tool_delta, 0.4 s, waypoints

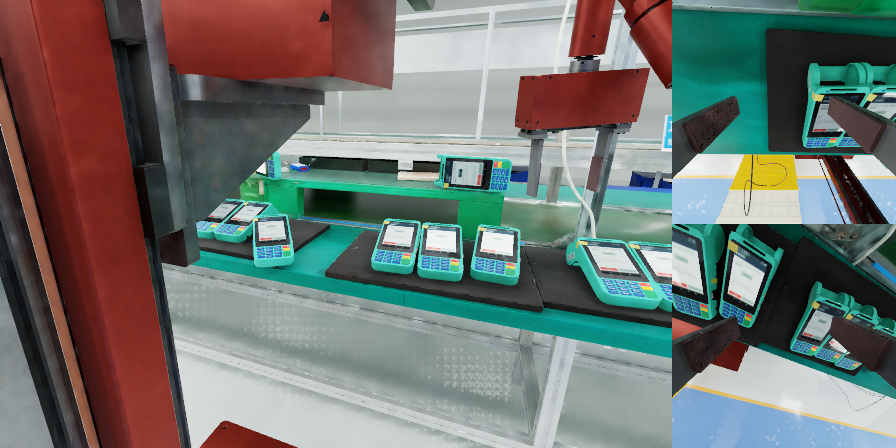R 365 113 564, 6 100 7, 100 -7 7, 94. L -343 171 911, 1 100 1, 94 -1 -35, 94. Camera 284, 0 30 95, 100 0 0

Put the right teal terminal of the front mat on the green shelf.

R564455567510470549500
